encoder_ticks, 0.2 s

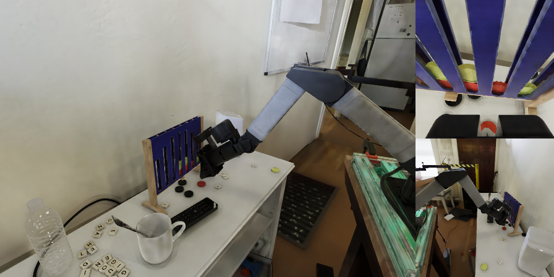R joints -7 146 86 22 0 0, 577 -67 41, 79 -9 -61, -12 -99 0, 0. Camera 318 567 504, 32 -85 -41, -94 -35 0
1973,3704,3028,2297,2050,2049,0

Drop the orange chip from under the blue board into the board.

1968,3743,3061,2312,2045,2048,0
